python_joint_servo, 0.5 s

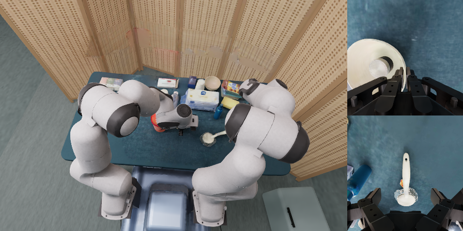R joints -2 2 -26 -137 16 122 -15, 394 -410 156, -12 32 -94, -93 -36 0, 85. L joints -17 15 -22 -142 44 161 -33, 372 -74 60, 20 0 -98, -98 0 -20, 4. Camera -160 -39 1131, 50 1 -86, 6 -100 2
right.servo_j([-0.042, 0.031, -0.449, -2.395, 0.282, 2.130, -0.264])
right.gripper.move(0.085)
left.servo_j([-0.291, 0.270, -0.378, -2.487, 0.760, 2.818, -0.571])
left.gripper.move(0.004)

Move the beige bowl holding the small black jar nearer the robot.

left.servo_j([-0.307, 0.293, -0.356, -2.475, 0.795, 2.831, -0.600])
left.gripper.move(0.000)
